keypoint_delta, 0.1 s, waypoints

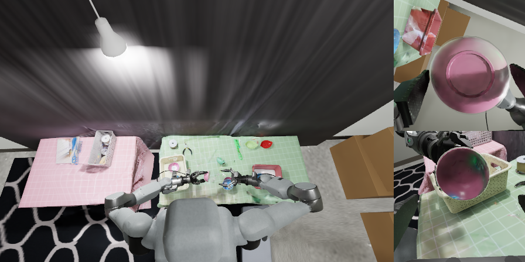R 140 1317 236, -95 26 15, 21 22 95, 99. L 57 1334 248, 98 4 18, -4 -90 43, 79. Camera 1560, -1 91 41, 100 1 0

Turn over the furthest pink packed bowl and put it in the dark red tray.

R487500501497489496497492505 L496499498494509506504468514
